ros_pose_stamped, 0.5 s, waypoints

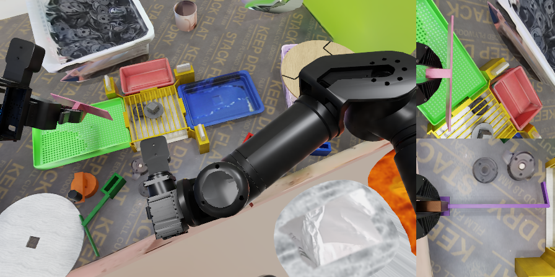R 327 42 53, 19 -1 -98, -6 -100 0, 14. L 603 202 134, 39 -32 -87, -63 -77 1, 12. Camera 169 21 705, 41 -15 -90, -34 -94 0
right_pose: {position: {x: 0.3267, y: 0.0422, z: 0.0530}, orientation: {x: 0.995, y: -0.032, z: 0.096, w: 0.003}}
right_gripper: {position: 0.0141}
left_pose: {position: {x: 0.6025, y: 0.2017, z: 0.1339}, orientation: {x: 0.910, y: -0.324, z: 0.244, w: 0.090}}
left_gripper: {position: 0.0120}

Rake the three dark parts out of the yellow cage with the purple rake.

right_pose: {position: {x: 0.3914, y: 0.0445, z: 0.0511}, orientation: {x: 0.994, y: -0.051, z: 0.100, w: 0.009}}
right_gripper: {position: 0.0000}
left_pose: {position: {x: 0.6024, y: 0.2016, z: 0.1338}, orientation: {x: 0.910, y: -0.324, z: 0.244, w: 0.090}}
left_gripper: {position: 0.0000}
